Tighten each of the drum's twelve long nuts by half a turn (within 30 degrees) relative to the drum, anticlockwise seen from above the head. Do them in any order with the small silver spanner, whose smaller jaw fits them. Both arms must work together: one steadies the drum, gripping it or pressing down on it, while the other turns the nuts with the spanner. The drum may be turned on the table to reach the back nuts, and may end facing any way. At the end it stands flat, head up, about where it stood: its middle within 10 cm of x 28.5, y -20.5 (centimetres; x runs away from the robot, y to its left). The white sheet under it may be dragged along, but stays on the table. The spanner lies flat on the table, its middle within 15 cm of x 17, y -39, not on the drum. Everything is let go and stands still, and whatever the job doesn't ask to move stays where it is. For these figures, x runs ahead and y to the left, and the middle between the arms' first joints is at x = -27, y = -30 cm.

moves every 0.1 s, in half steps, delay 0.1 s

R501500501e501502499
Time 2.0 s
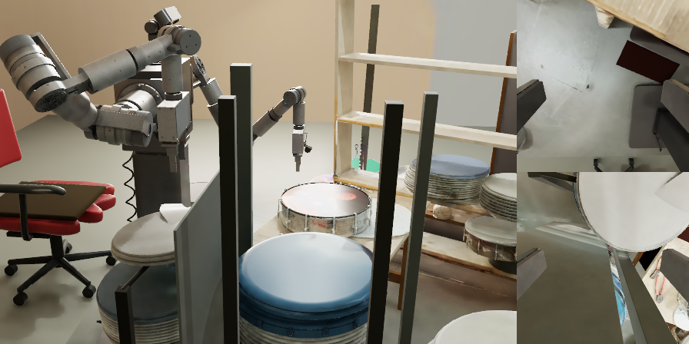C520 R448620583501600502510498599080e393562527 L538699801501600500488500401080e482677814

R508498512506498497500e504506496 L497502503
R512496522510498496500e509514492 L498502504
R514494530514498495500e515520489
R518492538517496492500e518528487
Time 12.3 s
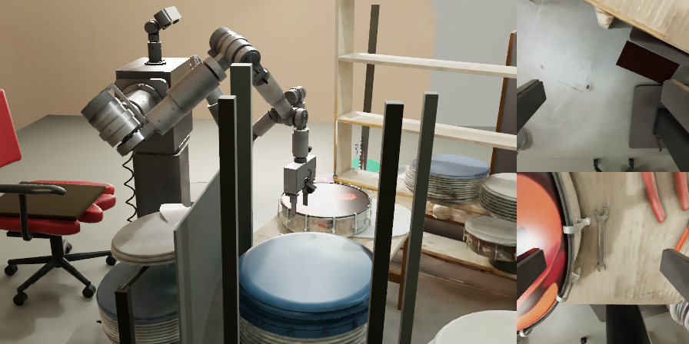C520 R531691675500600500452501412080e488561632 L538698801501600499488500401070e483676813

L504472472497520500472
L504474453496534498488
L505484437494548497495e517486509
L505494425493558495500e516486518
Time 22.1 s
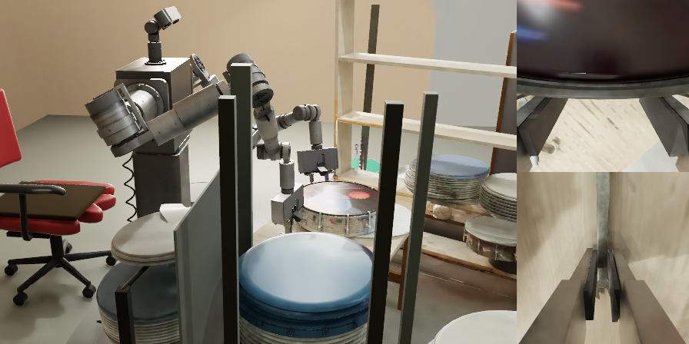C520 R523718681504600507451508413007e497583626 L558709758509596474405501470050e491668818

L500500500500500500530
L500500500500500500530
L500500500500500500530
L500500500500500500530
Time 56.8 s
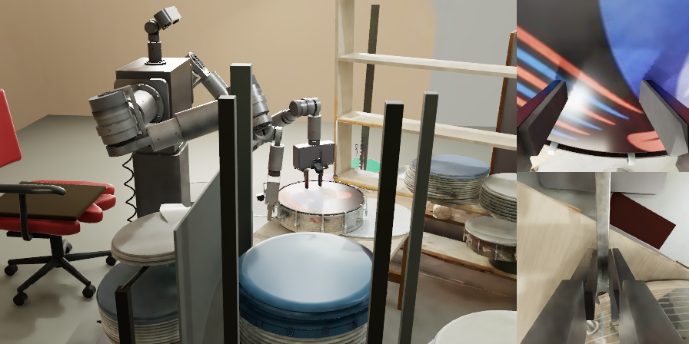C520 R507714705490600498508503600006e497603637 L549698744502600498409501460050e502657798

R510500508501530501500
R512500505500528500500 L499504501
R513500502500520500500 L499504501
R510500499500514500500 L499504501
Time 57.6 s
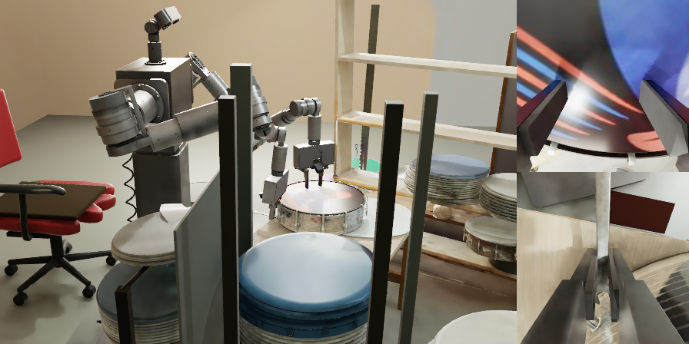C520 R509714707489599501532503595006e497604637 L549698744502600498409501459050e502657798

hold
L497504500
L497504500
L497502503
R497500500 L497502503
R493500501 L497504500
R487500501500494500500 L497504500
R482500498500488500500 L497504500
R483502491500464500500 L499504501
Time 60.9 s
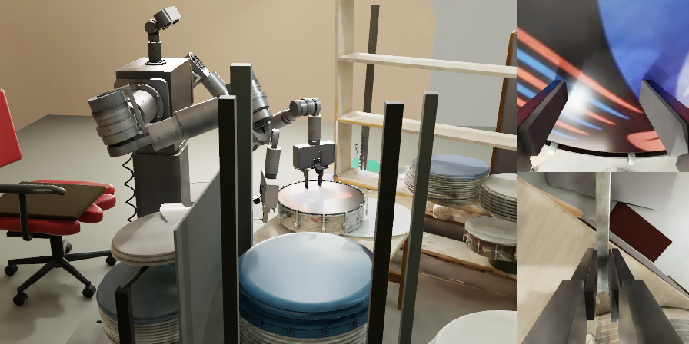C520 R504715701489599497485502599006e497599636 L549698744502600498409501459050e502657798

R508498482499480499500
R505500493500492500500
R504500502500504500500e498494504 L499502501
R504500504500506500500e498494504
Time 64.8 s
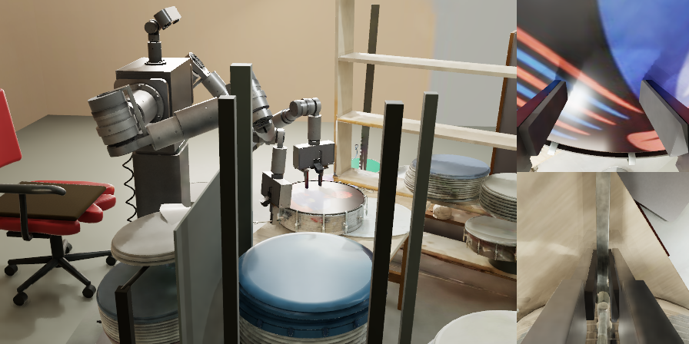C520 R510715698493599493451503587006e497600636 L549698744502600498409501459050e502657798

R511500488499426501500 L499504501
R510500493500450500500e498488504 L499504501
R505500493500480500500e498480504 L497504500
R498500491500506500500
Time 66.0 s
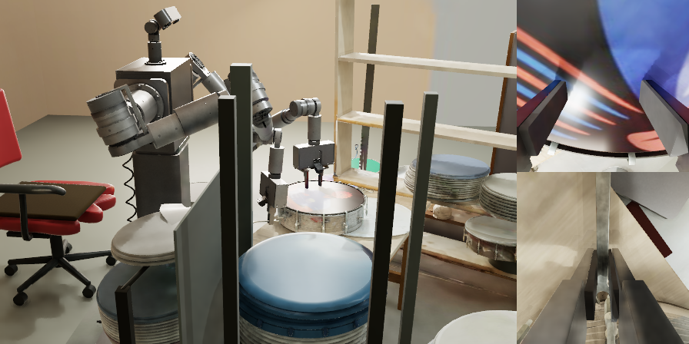C520 R508714697492600494472503596006e497595636 L549698744502600498409501459050e502657798

R505500517500542500500
R506500513500532500500
R509502510500530500500
R510502508500528500500 L499502501
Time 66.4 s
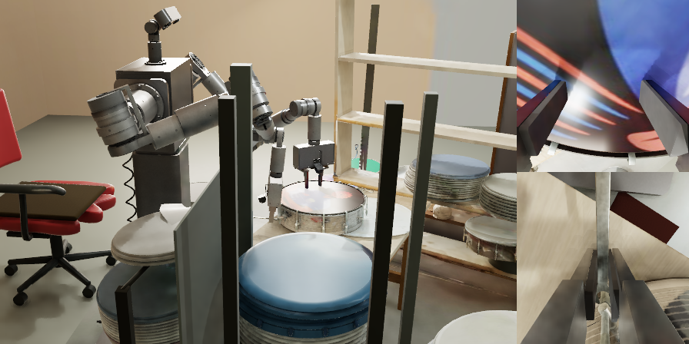C520 R509714701490600497503503600006e497598636 L549698744502600498409501459050e502657798

R511500503500520500500
R511500501500512500500 L499504501
R508500500500506500500 L499504501
hold
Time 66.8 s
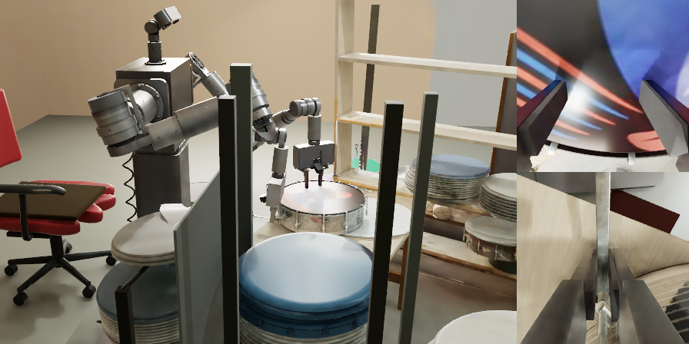C520 R510714702489599499516503599006e497599636 L549698744502600498409501459050e502657798

hold
L497502500
hold
L499504501
L499504501
hold
R499500496501478499500 L499504501
R498500491501458499500 L499504501
R501500483500428500500 L496502501
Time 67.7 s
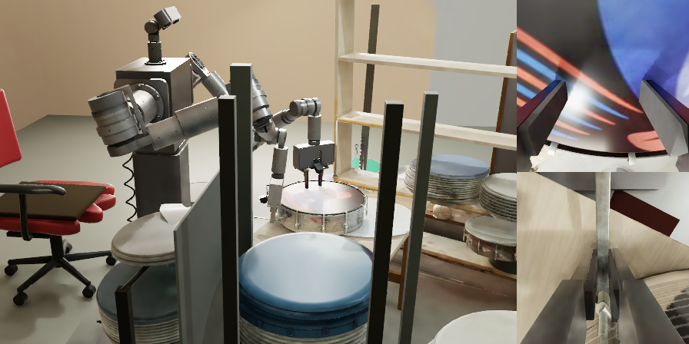C520 R510715701490599498505502600006e497600636 L549698744502600498409501459050e502657798

R504500478500400500500 L499502501
R510500478500396500500 L499504501
R514500479499398501500e498488507 L499504501
R512500486500424500500e497484508 L497504500
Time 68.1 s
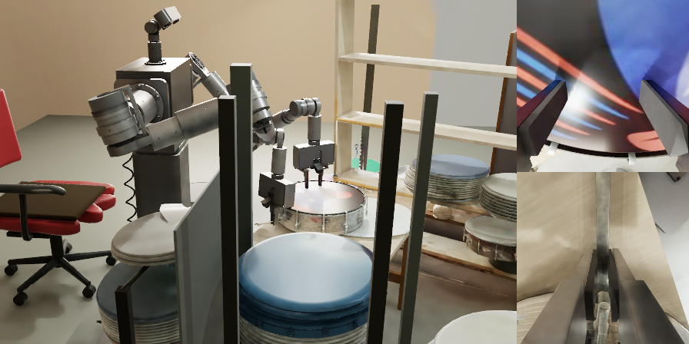C520 R511715697494599492435502576006e497600635 L549698744502600498409501459050e502657798

R510498491499448499500 L497504500
R503498492499478499500
R496500493500506500500
R490500492500522500500
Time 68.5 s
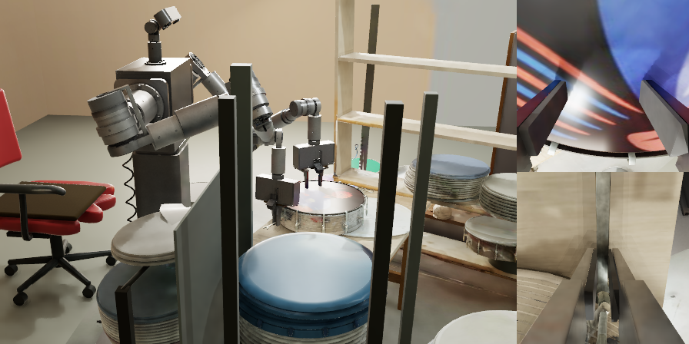C520 R513715695497600491416503553006e497598636 L549698744502600498409501459050e502657798

R485500492500534500500e497472503
R480500499500548500500e495476507 L499504501
R481498503497560500500
R482498516500564500500
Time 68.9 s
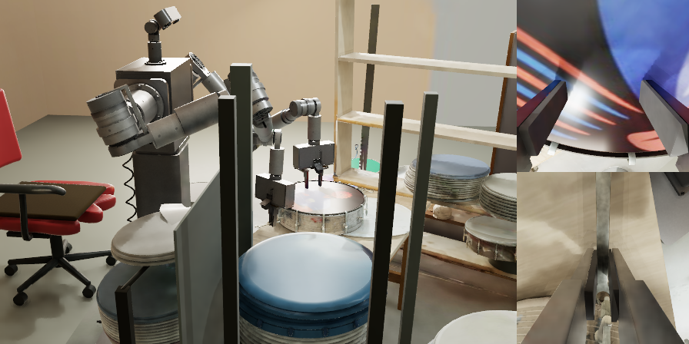C520 R509715694494599492437503578006e497595636 L549698744502600498409501459050e502657798

R486500523500566500500 L497502503
R493500522501560501500
R502500523503554500500 L499504501
R506500516500544500500
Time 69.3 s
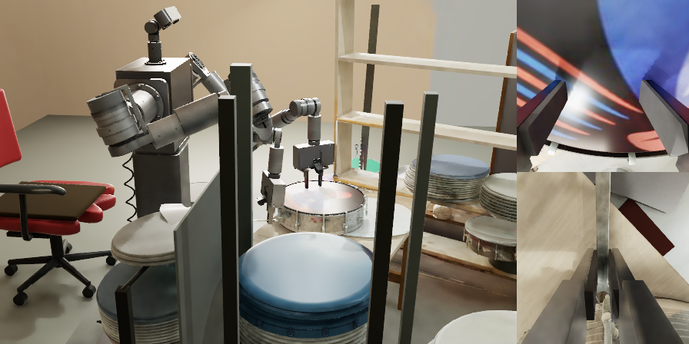C520 R507714699491600496481503598006e497596636 L549698744502600498409501459050e502657798

R508500512500532500500 L499504501
R509500510500530500500
R511500509500528500500
R510502505500520500500
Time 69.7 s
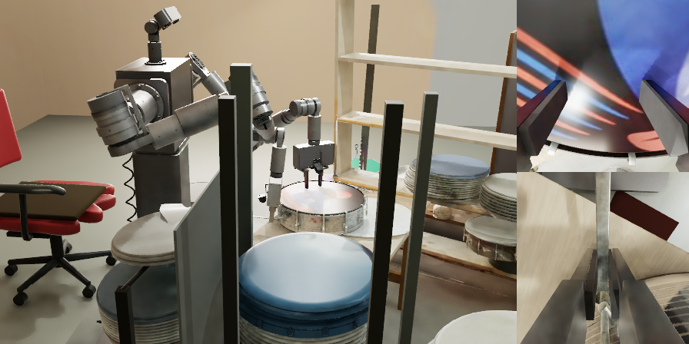C520 R509714701490600499508502600006e497597636 L549698744502600498409501459050e502657798

R510500502500512500500
R507500502500506500500
hold
hold
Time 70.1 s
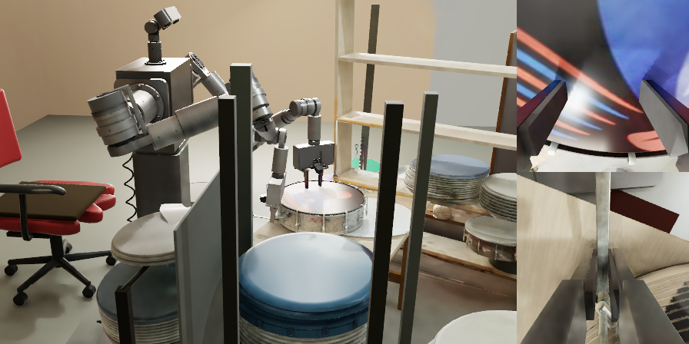C520 R510714702489599499516502599006e497599636 L549698744502600498409501459050e502657798

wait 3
L499502501
hold
R497500494500478500500
R496500490500458500500
R499500484500428500500
R504500478500400500500
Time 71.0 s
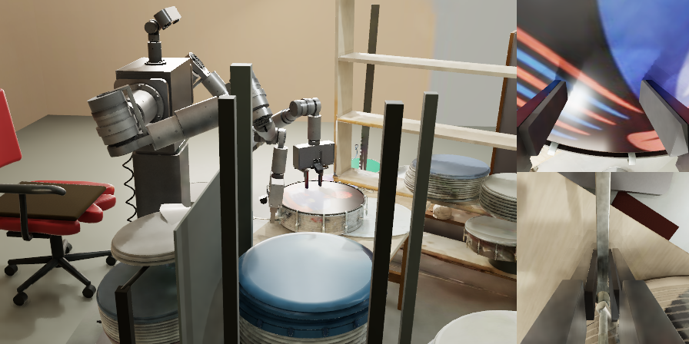C520 R510715700490599497490502600006e497599636 L549698744502600498409501459050e502657798

R507500478500398500500
R512500481500398500500
R511500488499422501500e498488507
R506500492499450501500e497484508 L499504501
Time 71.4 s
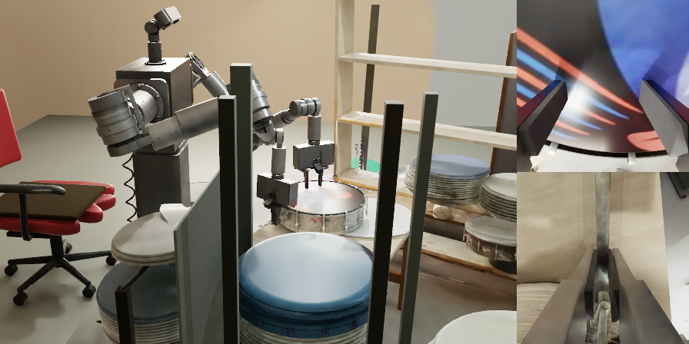C520 R512714696495599491424502565006e498599635 L549698744502600498409501459050e502657798

R501500489500482500500
R492500485500510500500
R488498481497516500500e497472503
R486498478496516501500e497472508
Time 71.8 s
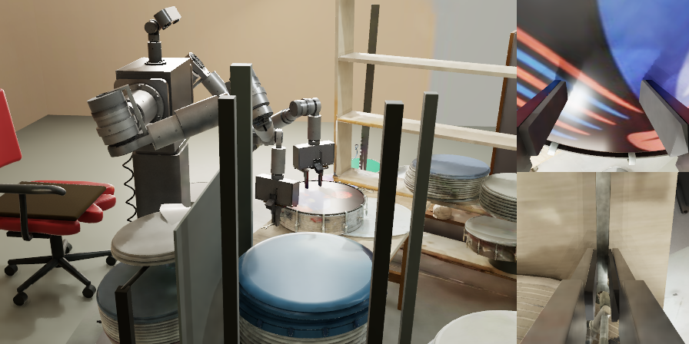C520 R511714694496599491418502557006e497597635 L549698743502600498409501460050e502657798

R499496472491512502500
R504496469490510504500
R516498467494512503500
R523500466499512501500
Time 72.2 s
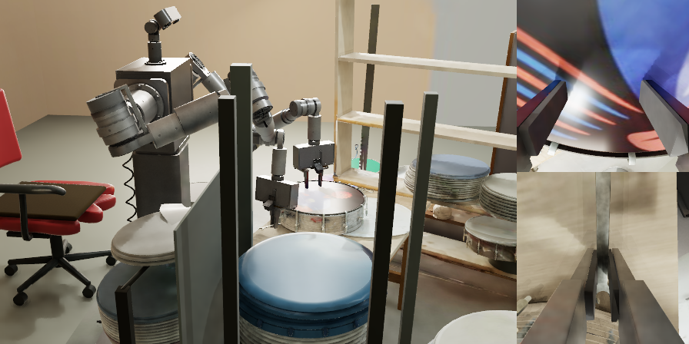C520 R511714688493599485424504565006e497594635 L549698743502600498409501460050e502657798

R530500465501512499500
R534500466504512499500e504482475
R535502471506510497500e503480476
R537502475506508495500
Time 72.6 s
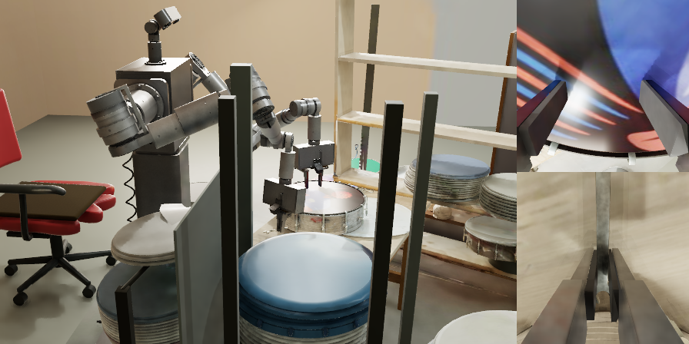C520 R517714681492599488430503571006e498593630 L549698743502600498409501460050e502657798

R525500486504506496500 L499502501
R516500491503506497500
R509500498
hold
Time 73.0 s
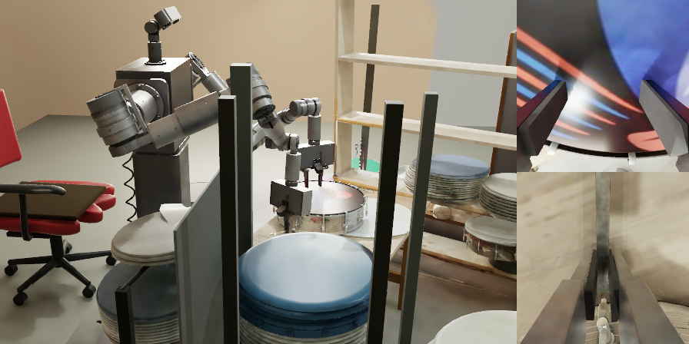C520 R522714678494599491433503574006e499591626 L549698743502600498409501460050e502657798

hold
hold
hold
L499504501
L499504501
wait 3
R501500507500508500500
R502500511500518500500
R502500514500526500500
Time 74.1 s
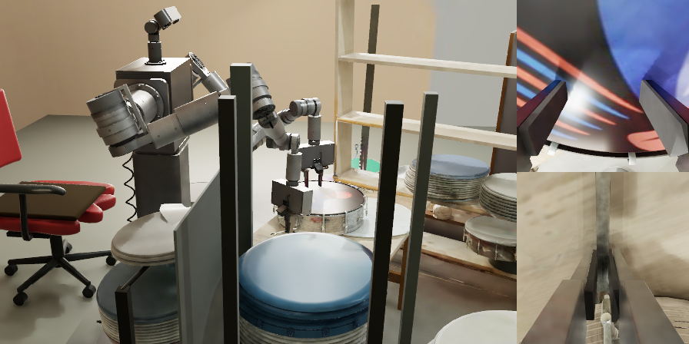C520 R523714679494600492437503577006e499591626 L549698743502600498409501460050e502657798

R502500514500530500500
R504502513500530500500
R505500512500528500500
R507500510500520500500
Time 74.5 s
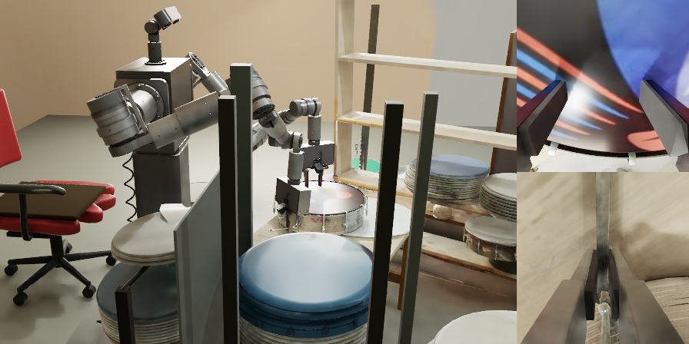C520 R524714682492599493456503590006e498592629 L549698744502600498409501460050e502657798

R510500508500512500500
R506500503500506500500
L499502501
hold
